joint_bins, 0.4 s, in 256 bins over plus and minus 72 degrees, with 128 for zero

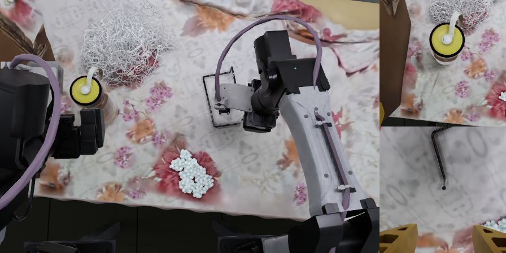R joints 6 101 86 -74 -1 -75, 326 -195 133, 0 2 -100, 99 -15 0, 43. L joints -16 77 99 -85 -6 -14, 271 173 321, 48 -1 -88, 1 -100 2, 94. Camera 155 3 851, 19 -7 -98, -2 -100 7

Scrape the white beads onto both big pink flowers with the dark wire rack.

done
